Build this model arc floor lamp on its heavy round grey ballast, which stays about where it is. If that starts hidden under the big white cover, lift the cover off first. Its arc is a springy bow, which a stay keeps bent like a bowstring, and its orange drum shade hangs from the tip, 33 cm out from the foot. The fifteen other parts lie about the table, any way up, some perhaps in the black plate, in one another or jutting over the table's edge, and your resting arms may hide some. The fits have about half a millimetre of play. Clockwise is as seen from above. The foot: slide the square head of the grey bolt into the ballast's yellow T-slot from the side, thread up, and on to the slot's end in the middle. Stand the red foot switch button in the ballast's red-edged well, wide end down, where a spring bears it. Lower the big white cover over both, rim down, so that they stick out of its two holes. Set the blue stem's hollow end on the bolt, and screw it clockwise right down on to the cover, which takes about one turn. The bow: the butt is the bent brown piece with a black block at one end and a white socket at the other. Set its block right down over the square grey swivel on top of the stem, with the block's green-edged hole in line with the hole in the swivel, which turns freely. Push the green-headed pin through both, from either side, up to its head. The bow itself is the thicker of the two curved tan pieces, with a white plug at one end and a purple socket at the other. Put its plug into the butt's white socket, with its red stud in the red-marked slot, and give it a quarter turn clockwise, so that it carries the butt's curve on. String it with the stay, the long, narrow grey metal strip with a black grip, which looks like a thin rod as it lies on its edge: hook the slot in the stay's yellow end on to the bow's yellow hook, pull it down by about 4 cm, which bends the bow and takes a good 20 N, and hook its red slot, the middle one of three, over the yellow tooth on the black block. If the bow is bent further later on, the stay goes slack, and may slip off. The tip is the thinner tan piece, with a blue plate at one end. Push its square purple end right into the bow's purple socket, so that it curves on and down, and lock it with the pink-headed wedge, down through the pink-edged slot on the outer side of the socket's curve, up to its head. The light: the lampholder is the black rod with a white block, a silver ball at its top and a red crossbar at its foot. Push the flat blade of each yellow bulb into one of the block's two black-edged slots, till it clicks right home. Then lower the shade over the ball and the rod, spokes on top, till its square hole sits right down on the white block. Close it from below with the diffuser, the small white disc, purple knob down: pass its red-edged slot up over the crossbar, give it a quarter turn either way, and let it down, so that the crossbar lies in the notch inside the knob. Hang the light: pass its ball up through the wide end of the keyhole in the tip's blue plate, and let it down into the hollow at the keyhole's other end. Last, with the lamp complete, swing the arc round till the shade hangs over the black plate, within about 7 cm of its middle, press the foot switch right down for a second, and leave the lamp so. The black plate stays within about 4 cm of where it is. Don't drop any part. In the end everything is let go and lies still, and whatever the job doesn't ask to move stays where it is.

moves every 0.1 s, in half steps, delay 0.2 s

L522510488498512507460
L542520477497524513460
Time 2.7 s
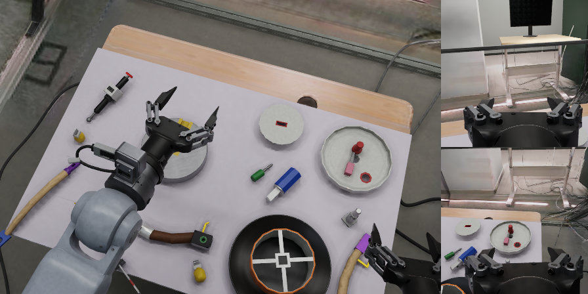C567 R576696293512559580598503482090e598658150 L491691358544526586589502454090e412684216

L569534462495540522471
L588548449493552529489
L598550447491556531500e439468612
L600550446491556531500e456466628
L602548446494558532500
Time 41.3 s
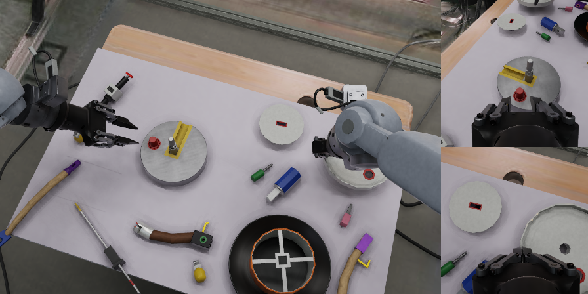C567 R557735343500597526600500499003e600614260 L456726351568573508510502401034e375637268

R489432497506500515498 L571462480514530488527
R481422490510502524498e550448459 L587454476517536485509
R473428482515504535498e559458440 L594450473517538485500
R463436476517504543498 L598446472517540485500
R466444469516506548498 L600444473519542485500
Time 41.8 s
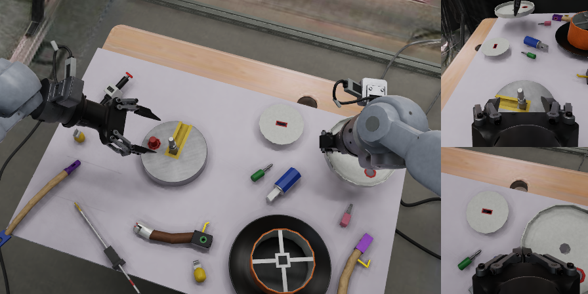C567 R553720342484593533599517498003e608609252 L474717346575566498485514402071e379640271

R460442473516506550498 L600446473520542483500
R458444473514506548498 L600446473518540483500
R459444475514506548498 L597448474519540485500
R459444477514508550498 L585452479517536487500
R463448476512508550498 L574460482516530488500
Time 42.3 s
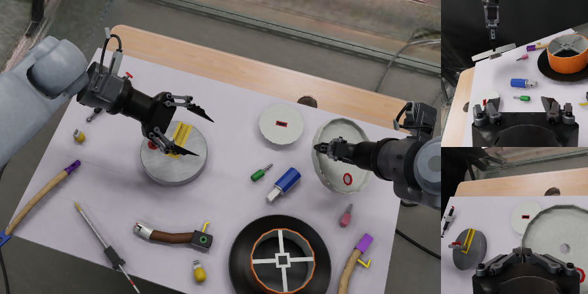C567 R544706335449572547581558498003e621610233 L499703338580556479454535418071e388645279

R462450479513508552498 L539480492509516494500
R463452484513508554498 L510496500
R467466483511506555498 L494504501
R472474486513506554498e493570479 L496504499
R477484489513508554498e485580487 L496504499
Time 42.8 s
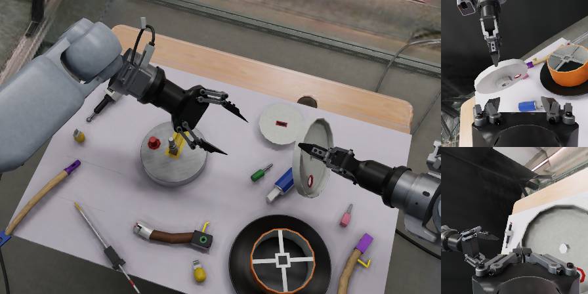C567 R533692330426533558544590504003e624621222 L509697336580554472446543428071e396647285

R475488490511506555498 L496504499e495486505
R475492492511506555498 L496504501e493484506
R480496495513508554498 L496502501
R482504494510508547498
R484506496508508541498e451584504
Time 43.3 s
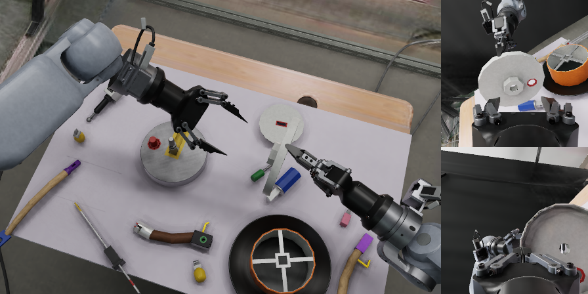C567 R526687328424485563495599516003e619639221 L509698336579554472445542428071e395646285

R492500500507506529498e462564497
R494504499503504520498
R501498504502502510498
hold
hold
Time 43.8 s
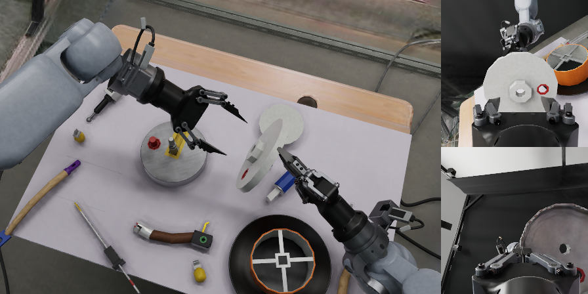C567 R523687327432465565473594522003e611653223 L508698336579554472445542428071e395646286

hold
hold
hold
hold
hold
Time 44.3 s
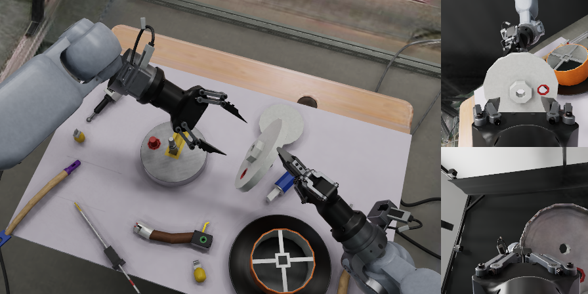C567 R523687327433465565473594522003e610654223 L508698336579554472446542428071e395646286

hold
L515510492500500500495
L528520487500498502495
L534526481
L534524479
L527520485
L521516486
L517512492
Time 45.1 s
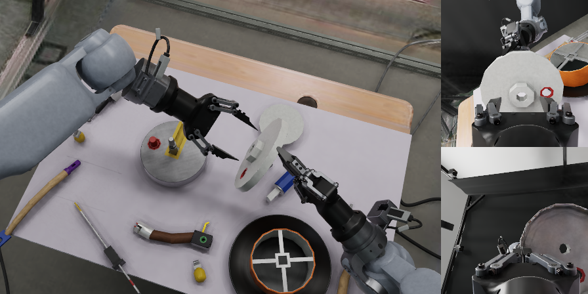C567 R523687327433465565473594522003e610654223 L515703334579555473446542427067e397648286

L513510493
L507508494500500500460
L503506497500500500460
L501504496500502500460
L501502498500502500460
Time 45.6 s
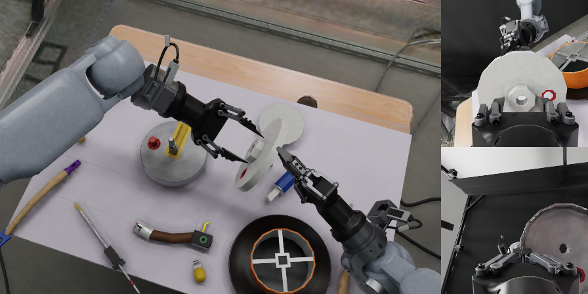C567 R524687327433465565472594522003e610654223 L517704333579555473446542427044e399649286

L501502498500500502460
L501502498500500502460
L501502498
L501502498
L501502498
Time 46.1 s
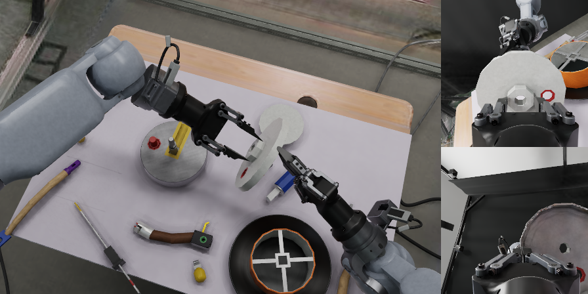C567 R524687327433465565473594522003e610654223 L517704333579555473446542427044e399649286

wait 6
R500500500500500500515
R498500500500500500515
R500500500500500500512
L500496500
R510508491 L502496500
R520512481 L502496500
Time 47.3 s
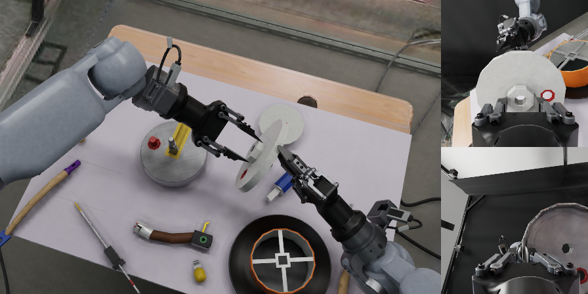C567 R524687327433465565472593522016e611653222 L517705332579556473445542428044e399650286

R530520472 L500496502
R535524469 L500498502
R549532457e511506454 L501498504
R563540445e513508443 L499498502
R547530466 L481494507517510512490
